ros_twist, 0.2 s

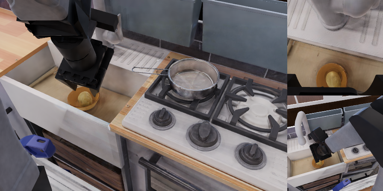R 299 181 -41, 43 28 -86, 25 -95 -18, 47. Camera 11 -155 351, 61 37 -70, 50 -87 -3

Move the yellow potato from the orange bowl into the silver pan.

twist: {linear: {x: -0.003, y: -0.002, z: -0.001}, angular: {x: 0.00, y: 0.00, z: 0.00}}
gripper: {position: 0.047}
